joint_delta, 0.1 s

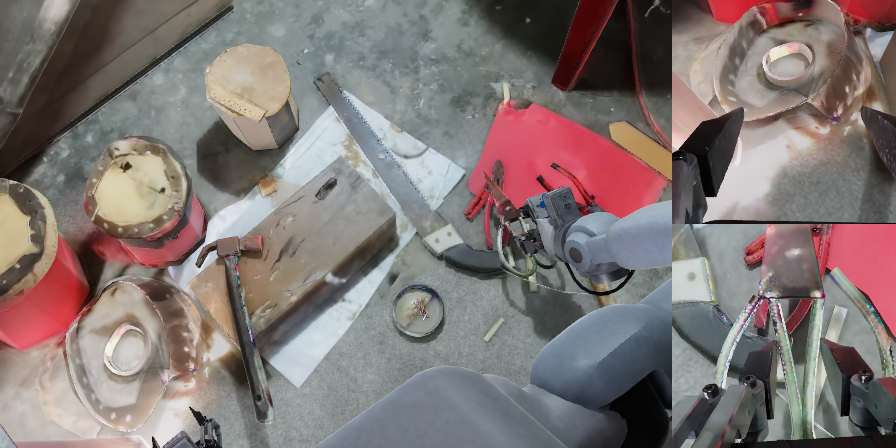R joints -37 4 -63 97 100 3 15, 241 -514 108, 36 -8 -93, -20 -98 1, 30. L joints 87 -41 16 -118 -43 -5 -55, 309 212 197, 79 7 -60, 9 -100 0, 74. Camera 88 35 1452, 27 -19 -95, -57 -82 0

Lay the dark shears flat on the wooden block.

R517498514555507481552470 L500500500500500500500501
